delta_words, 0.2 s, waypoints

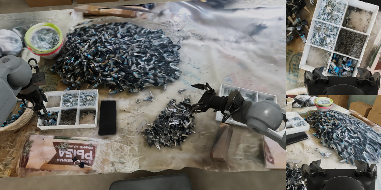R 180 767 400, -62 57 54, 57 -15 81, 89. L -408 834 358, 0 100 0, 34 0 -94, 89. Camera 931, 0 89 46, 100 0 0

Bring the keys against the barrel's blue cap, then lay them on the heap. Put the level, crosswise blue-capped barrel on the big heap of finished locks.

R left 106 down 27 near 19 tipnear 1 ccw 2 L right 0
